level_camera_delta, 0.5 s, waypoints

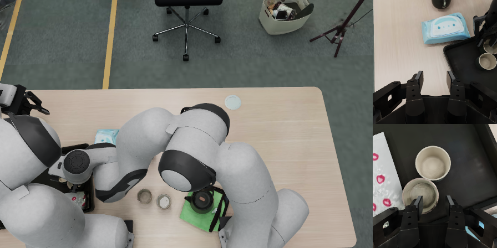R -401 1095 238, -31 95 7, 17 -2 99, 35. L -510 943 421, 47 88 -2, -15 6 -99, 38. Camera 1151, 1 92 39, 100 -1 0

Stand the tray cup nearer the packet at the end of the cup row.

R488512503501500501465 L500500500500500500501
